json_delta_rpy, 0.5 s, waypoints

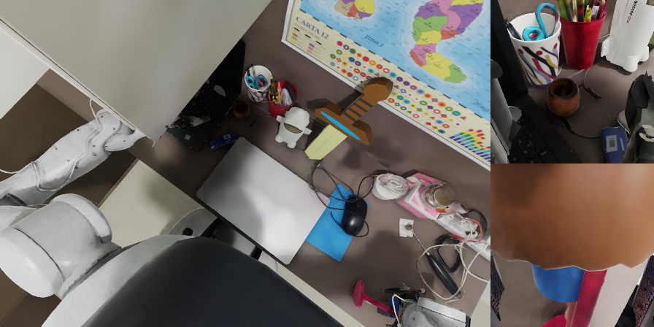R 246 -475 59, 0 -30 -95, -95 -30 9, 95. L 383 307 185, 82 -57 -5, -57 -82 0, 81. Camera 202 30 856, 16 12 -98, 59 -81 0

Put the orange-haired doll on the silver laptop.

{"right": {"position": {"x": 0.7, "y": -0.1, "z": 11.1}, "grip": 0.18}, "left": {"position": {"x": 0.0, "y": -0.1, "z": 0.0}}}
